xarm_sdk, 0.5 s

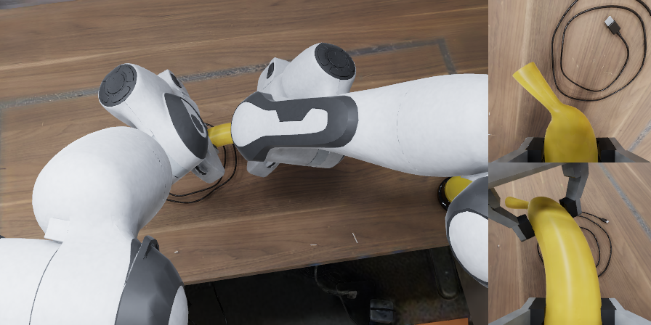R 521 -34 171, 11 41 -91, 96 -29 -1, 35. L 522 51 175, 9 -41 -91, 97 25 -2, 36. Camera 27 65 1136, 41 -7 -91, -17 -99 0
right.set_servo_cartesian([521.1, -33.7, 171.2, -179.6, -24.9, 73.2])
right.set_gripper_position(377)
left.set_servo_cartesian([522.3, 51.0, 175.2, -178.6, 25.0, 105.0])
left.set_gripper_position(388)

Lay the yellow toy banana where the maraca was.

right.set_servo_cartesian([521.5, -34.7, 171.0, -179.6, -24.9, 73.1])
right.set_gripper_position(305)
left.set_servo_cartesian([523.6, 51.0, 172.5, -179.9, 24.7, 103.6])
left.set_gripper_position(266)
